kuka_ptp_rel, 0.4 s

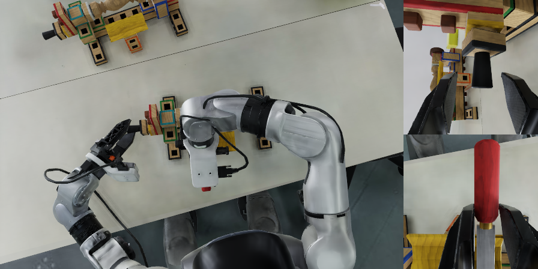R joints -114 -27 108 18 41 -31 76, 202 15 112, -40 5 -92, 12 99 0, 20. L joints -21 31 25 28 37 -70 -44, 318 158 81, 65 -72 -26, -34 3 -94, 41. Camera 146 32 834, 16 -4 -99, -22 -98 0

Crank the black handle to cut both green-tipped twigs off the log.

R: PTP_REL {A1 -0.19, A2 0.17, A3 0.56, A4 0.25, A5 0.42, A6 -0.37, A7 -0.03}
R: GRIP(0.0)
L: PTP_REL {A1 -0.25, A2 0.12, A3 -0.04, A4 0.18, A5 0.18, A6 -0.08, A7 0.08}
L: GRIP(0.0)
